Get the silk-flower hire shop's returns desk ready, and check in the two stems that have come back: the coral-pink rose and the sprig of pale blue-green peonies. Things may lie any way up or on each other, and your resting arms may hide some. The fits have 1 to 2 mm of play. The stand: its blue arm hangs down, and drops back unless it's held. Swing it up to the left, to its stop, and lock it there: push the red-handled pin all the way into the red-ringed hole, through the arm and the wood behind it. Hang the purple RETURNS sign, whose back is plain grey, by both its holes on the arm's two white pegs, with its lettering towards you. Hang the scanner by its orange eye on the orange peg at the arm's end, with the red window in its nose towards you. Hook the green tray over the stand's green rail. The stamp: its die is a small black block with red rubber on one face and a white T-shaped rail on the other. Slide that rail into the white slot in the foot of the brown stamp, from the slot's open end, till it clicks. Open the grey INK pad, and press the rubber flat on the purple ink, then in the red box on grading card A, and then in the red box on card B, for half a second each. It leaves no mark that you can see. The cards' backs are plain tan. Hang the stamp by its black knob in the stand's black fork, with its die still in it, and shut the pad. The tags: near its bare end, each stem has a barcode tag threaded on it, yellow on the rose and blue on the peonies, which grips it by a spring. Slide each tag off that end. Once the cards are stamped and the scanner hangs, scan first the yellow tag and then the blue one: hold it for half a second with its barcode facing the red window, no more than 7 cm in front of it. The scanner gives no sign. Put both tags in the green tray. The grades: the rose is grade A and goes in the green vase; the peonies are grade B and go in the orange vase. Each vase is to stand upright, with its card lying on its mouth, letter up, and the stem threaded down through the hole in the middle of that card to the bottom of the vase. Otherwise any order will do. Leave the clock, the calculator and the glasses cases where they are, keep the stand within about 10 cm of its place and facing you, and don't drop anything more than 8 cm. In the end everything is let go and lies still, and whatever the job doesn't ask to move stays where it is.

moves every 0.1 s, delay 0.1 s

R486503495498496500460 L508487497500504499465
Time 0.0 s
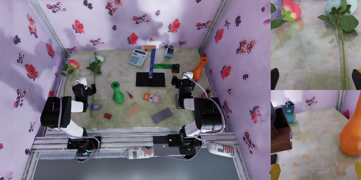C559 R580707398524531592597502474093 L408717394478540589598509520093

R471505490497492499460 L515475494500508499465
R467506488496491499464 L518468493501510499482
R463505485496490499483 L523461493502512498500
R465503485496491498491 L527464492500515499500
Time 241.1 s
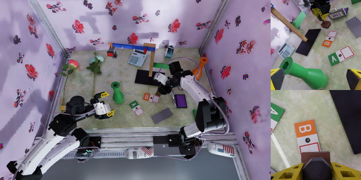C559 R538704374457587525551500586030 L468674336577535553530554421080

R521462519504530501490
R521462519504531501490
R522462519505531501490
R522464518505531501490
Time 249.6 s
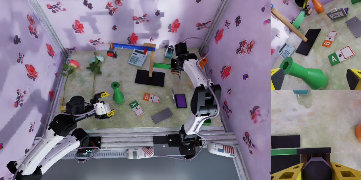C559 R567694409511585551598498482030 L468674336577535553530554421080

R499502499
R499502499
R499502499
R499502499
R499502499
R500500500500500500490
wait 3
R500500500500500500523
R500500500500500500523
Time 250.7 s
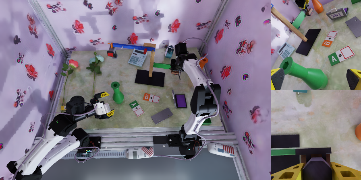C559 R567694409511585551598498482036 L468674336577535553530554421080

R500500500500500500516
R499497500
R499497499
R499497500
R499497499
R499497499
R499497500
R499497499
R499497499
R500497500
R500497500
R500497499
R499497500
R500497500
R500497500
R500497500
R500497500
R500497500
R500497500
R500498500
R500498500
R500498500
R500498500
R500498500
hold
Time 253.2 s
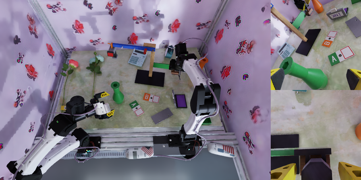C559 R567694409511585551598498482052 L468674336577535553530554421080

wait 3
R500496497
R499492495
R498482489
R497475483
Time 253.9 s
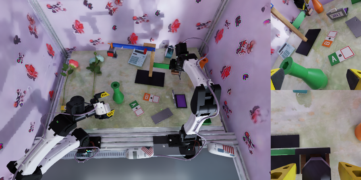C559 R567692408511585552598498482052 L468674336577535553530554421080

R495471479498504502460
R491470476498507504460
R487479474496513507468
R486487472494518509488
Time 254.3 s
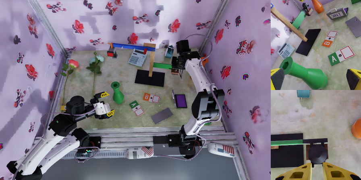C559 R564681404510584554598502479002 L468674336577535553530554421080

R487497471494523511500
R489502470494526511500
R492509469494528511500
R493516468494529510500
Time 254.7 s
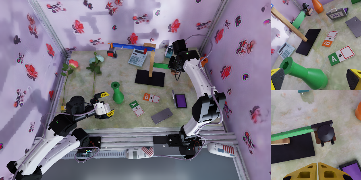C559 R558679397508586550591514461000 L468674336577535553530554421080

R495525467494530510500
R495531466493531509500
R496531467493531509500
R496529469494531508500
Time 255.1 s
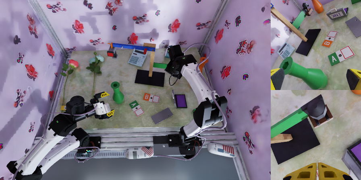C559 R555684388509589544576522439000 L468674336577535553530554421080

R496528468495532508500
R496527468495532508500
R497528468495532508500
R498530468495531507500
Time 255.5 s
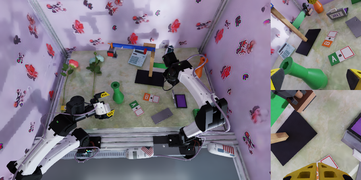C559 R551690380510592539554528421000 L468674336577535553530554421080

R500536468496531506500
R501538472497529505500
R503531480498524503500
R503526487500520502500
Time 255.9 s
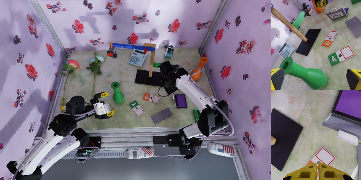C559 R550700371511594532531527409000 L468674336577535553530554421080

R504523490500517500500
R504523489500514499500
R505521490499512499500
R505519491499510498500
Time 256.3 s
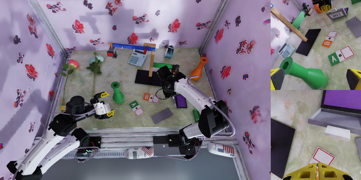C559 R549705368512594531518528406000 L468674336577535553530554421080

R506515492499509498500
R505515492499507497500
R506515492499507497500
R506516491498507497500
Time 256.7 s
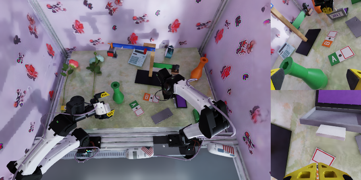C559 R549708367512594531512529405000 L468674336577535553530554421080

R507516491498507497500
R506513492498505496500
R507510493498504496500
R507508493498503495500
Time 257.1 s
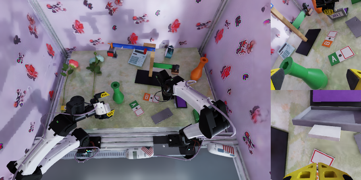C559 R549710367512595530508530405000 L468674336577535553530554421080

R508508493498502495500
R508509493498502495500
R508509493497502495500
R506507494498501496500
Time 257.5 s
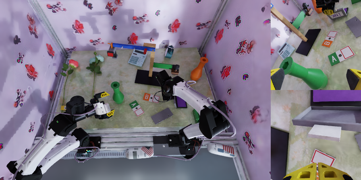C559 R549710366513594531507530405000 L468674336577535553530554421080

R504505496498501497500
R503504496498500497500
R502503497
R502503497
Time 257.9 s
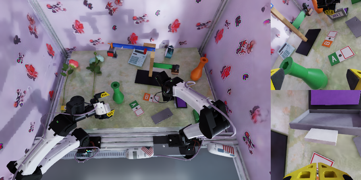C559 R550711366515594531507530405000 L468674336577535553530554421080

R502503497
R502503497
R505505497
R509507496497500499500
R517507497497500499500
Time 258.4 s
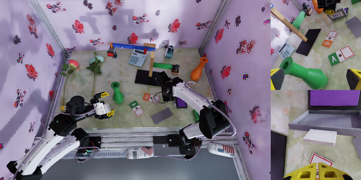C559 R550712365516594530507529405000 L468674336577535553530554421080

R523504498497499500500
R527497500
R526490501500496502500
R525487501501495503500
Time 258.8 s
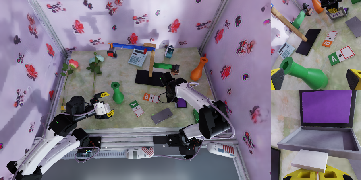C559 R560713365520594526504526403000 L468674336577535553530554421080

R526489499501494502500
R526494498500494502500
R526497498500494502500
R524501499500494503500
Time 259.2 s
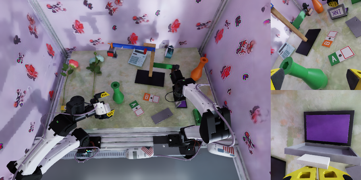C559 R570712364521594526503526403000 L468674336577535553530554421080

R522504501501493503500
R519509505503493503500
R517513508505493503500
R514516512506493503500
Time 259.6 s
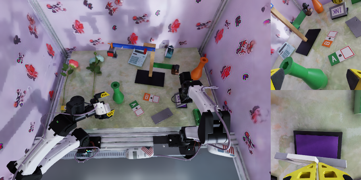C559 R579717361521596520504520402000 L468674336577535553530554421080

R512518514507494503500
R507519516508494503500
R504522517508494503500
R500521517507495503500
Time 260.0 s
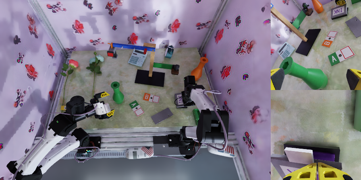C559 R584724360520596521505520402000 L468674336577535553530554421080

R499518518507496503500
R498511518507496503500
R498507517507497503500
R497507513505497503500
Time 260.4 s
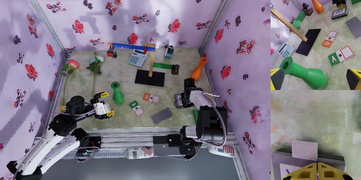C559 R584728362520595524507523403000 L468674336577535553530554421080

R497506509504497503500
R496507507502497503500
R496507505502497504500
R496507505501497504500
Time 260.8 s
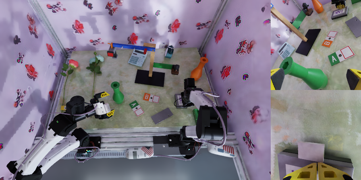C559 R584728363520594526507525403000 L468674336577535553530554421080

R496507504501497504500
R494495501501497504500
R492483497501497504500
R491472495501497504500
R490461495503497503500
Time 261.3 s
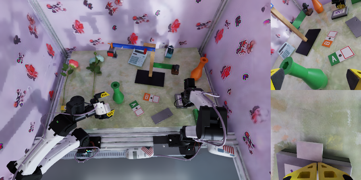C559 R584727361520595524507523403000 L468674336577535553530554421080

R492465502504498503500
R493476504504498503500
R494487504502499503500
R495489506503499503500
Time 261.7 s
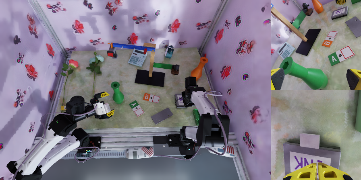C559 R583721359520595524508523403000 L468674336577535553530554421080

R495489509504499503500
R495488511505499503500
R496489510505499503500
R496492507504499502500
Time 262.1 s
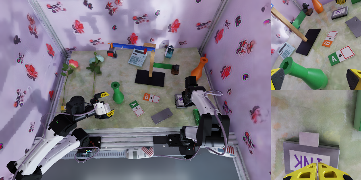C559 R583719360518595525508524403000 L468674336577535553530554421080

R497496504503499502500
R499498502
R500499502
hold
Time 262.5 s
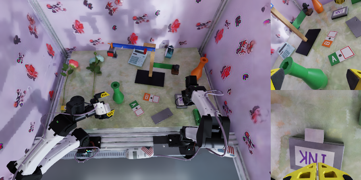C559 R582719361516595527508526404000 L468674336577535553530554421080

R501499501
R501499501
R501499501
R501500501
hold
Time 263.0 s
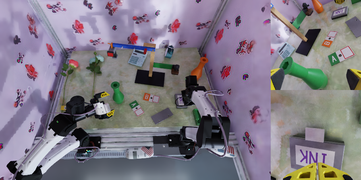C559 R582718361516595528508527404000 L468674336577535553530554421080

hold
R495500497498498499540
R490500494497496498540
R479499488494492497540
R471498481492490495540
R467498475489489494537
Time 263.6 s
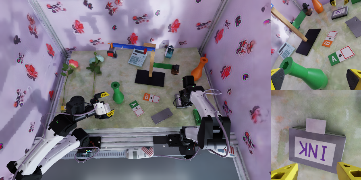C559 R574718360513595527518524405066 L468674336577535553530554421080

R468499471488490493518
R482500476490495493500
R484504475490496492500
R484506475489495491500
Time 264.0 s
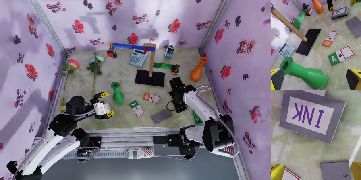C559 R563717354512597522532517407084 L468674336577535553530554421080

R484507477490495492500
R488507480490496492500
R493507482491498492500
R494507483491498491500
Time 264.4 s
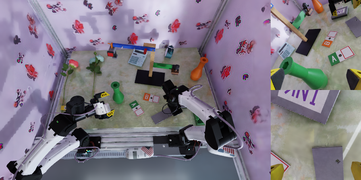C559 R554718349513598517542510410084 L468674336577535553530554421080

R496506485492499492500
R499506486493500492500
R502505488494500492500
R503505489494500492500
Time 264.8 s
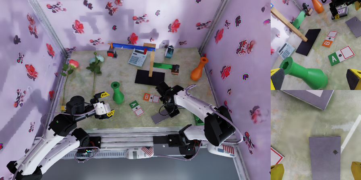C559 R550719347514598514546506411084 L468674336577535553530554421080

R503505489494500492500
R503505489494499492500
R503505489495499492500
R506505490495500493500
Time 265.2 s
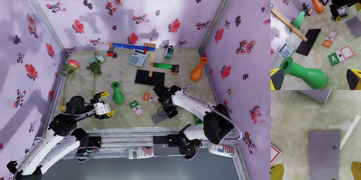C559 R548719345514598513549504413084 L468674336577535553530554421080

R508504491496501493500
R509504492496502493500
R510504492496502493500
R510504493496502493500
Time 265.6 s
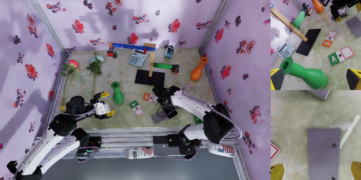C559 R547720345514598513549504413084 L468674336577535553530554421080

R510504493496502493500
R509503494496501494500
R506502496498501496500
R504500498
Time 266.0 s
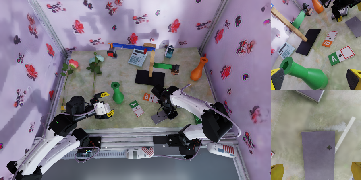C559 R549721343519598509548499412084 L468674336577535553530554421080

hold
hold
hold
hold
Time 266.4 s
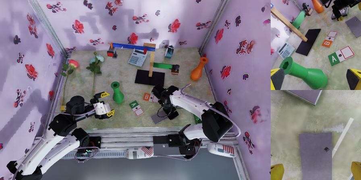C559 R550720343521597509547498412084 L468674336577535553530554421080

hold
R500504501
R500507501
R501514502
R502521503
R503526504
R503526504
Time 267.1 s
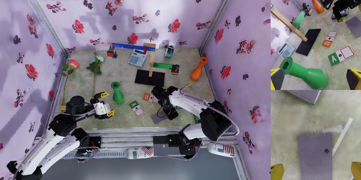C559 R550724343522597507547496412084 L468674336577535553530554421080

R502523506502499502500
R501518506502498502500
R501516506502498502500
R501515505502498502500
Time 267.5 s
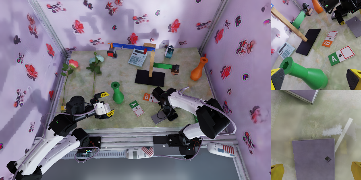C559 R551729344521597508547497412084 L468674336577535553530554421080

R502515504
R503515503
R503514503
R503513502
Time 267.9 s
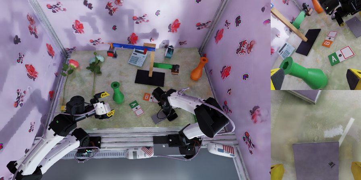C559 R551731344521597508547497412084 L468674336577535553530554421080

R502511502
R502509502
R502508501
R502507501
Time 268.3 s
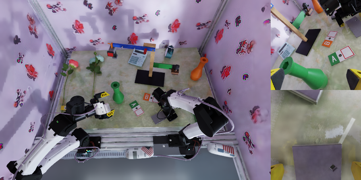C559 R551732345520598509547498412084 L468674336577535553530554421080

R503507500
R503507500
R502506500
R500503501
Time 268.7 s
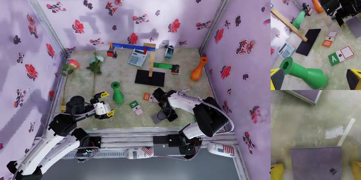C559 R552734344520598509547498412084 L468674336577535553530554421080

R499501501
hold
hold
hold
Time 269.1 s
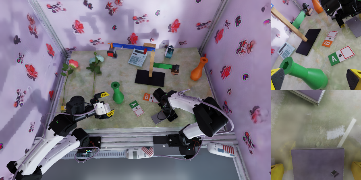C559 R552734345520598509548499412084 L468674336577535553530554421080

R501500499500500500466
R500500499500500500466
R500500499500500500482
R500500499499500500490
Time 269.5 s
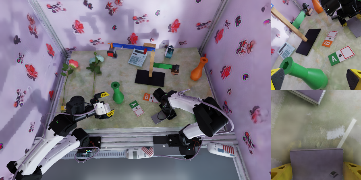C559 R552734345520598510548499412061 L468674336577535553530554421080

R500500499499500500490
R500500499499500500490
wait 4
R500496499
R500492499
R499477500
R497463500499500502490
R489452504499499508490
R482447505499498513490
